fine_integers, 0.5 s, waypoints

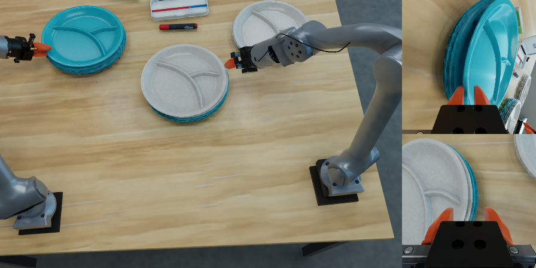R 344 -166 116, 41 41 -81, 20 -91 -36, 40. L 495 406 74, 36 -63 -69, 35 -59 72, 13. Camera -260 -26 999, 41 -2 -91, -10 -99 -2
34378,-16582,11624,-26547,-1525,-6338,4033,49456,40605,7420,22631,6167,2576,1290

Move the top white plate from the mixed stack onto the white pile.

29711,-20705,12328,-23217,2035,-2815,3200,46725,41784,10627,24134,5671,2833,2470
